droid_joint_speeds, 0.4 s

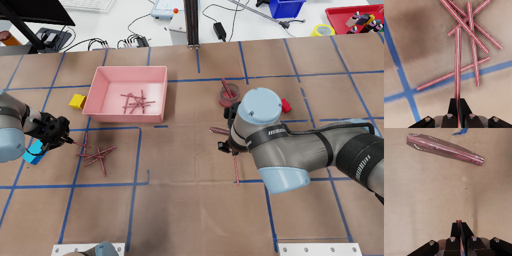R joints 104 -84 124 -131 -90 13, 402 -136 87, 0 0 -100, 1 -100 0, 6. L joints -59 -101 -122 -47 90 137, 474 499 67, 1 0 -100, -96 28 -1, 5. Camera 221 -17 704, 41 4 -91, -2 -100 -5

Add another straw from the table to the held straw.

[0.00, 0.00, 0.00, 0.00, 0.00, 0.00, 0.96, -0.41, 0.23, -0.29, 0.06, 0.00, -1.39, 1.00]
